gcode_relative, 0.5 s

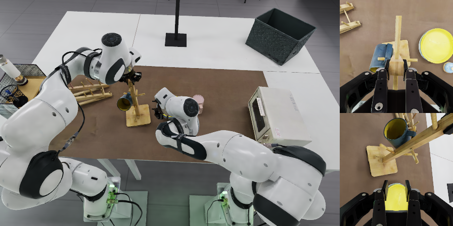R 378 93 250, 50 49 -71, 82 -2 57, 37. L 468 224 325, 30 2 -95, 7 -100 0, 26. Camera -183 -1 1040, 55 1 -84, 4 -100 2

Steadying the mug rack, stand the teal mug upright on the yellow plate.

T1 G91 G1 X-11.4 Y101.0 Z-35.2 A-9.1 B-10.9 C-6.5 S37.2
T2 G91 G1 X0.0 Y0.0 Z0.0 A0.0 B0.0 C0.0 S0.4
